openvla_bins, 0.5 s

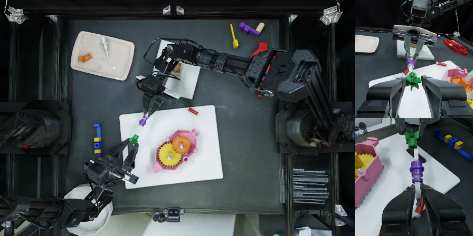R -101 -15 634, -42 85 30, -89 -46 5, 7. L -147 82 598, 46 -82 33, 89 41 -22, 23. Camera 701, 1 -3 -100

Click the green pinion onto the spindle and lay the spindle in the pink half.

128 128 128 128 128 128 0 130 127 126 126 133 126 0
